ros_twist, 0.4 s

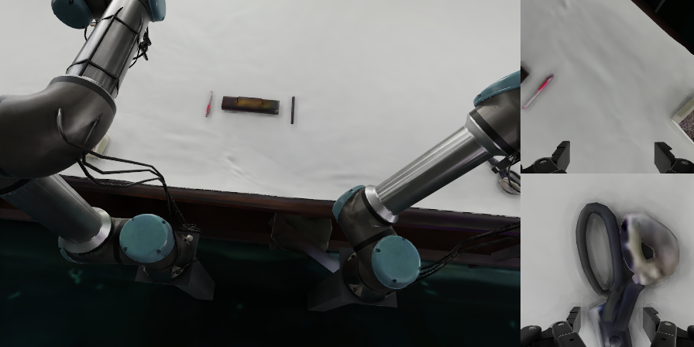R 434 -827 11, -1 0 -100, -53 85 1, 68. L 510 470 281, -1 0 -100, -67 74 1, 87. Camera -184 24 954, 47 2 -88, 9 -100 2

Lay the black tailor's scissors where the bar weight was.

right_twist: {linear: {x: -0.002, y: 0.000, z: -0.003}, angular: {x: 0.00, y: 0.00, z: 0.00}}
right_gripper: {position: 0.063}
left_twist: {linear: {x: 0.000, y: 0.000, z: 0.000}, angular: {x: 0.00, y: 0.00, z: 0.00}}
left_gripper: {position: 0.088}
